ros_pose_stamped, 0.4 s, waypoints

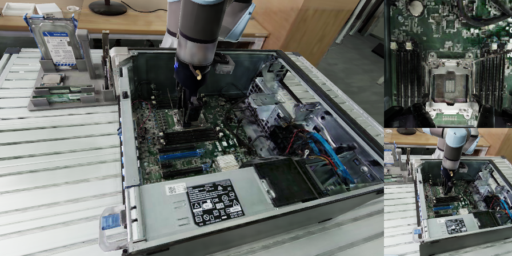R 335 -69 41, -1 0 -100, 100 -1 -1, 60. Camera 692 -204 410, -62 28 -73, 26 95 15
pose: {position: {x: 0.3354, y: -0.0691, z: 0.0415}, orientation: {x: -0.711, y: -0.704, z: 0.001, w: 0.002}}
gripper: {position: 0.0605}

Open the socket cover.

pose: {position: {x: 0.3353, y: -0.0646, z: 0.0603}, orientation: {x: -0.711, y: -0.703, z: 0.002, w: 0.003}}
gripper: {position: 0.0504}
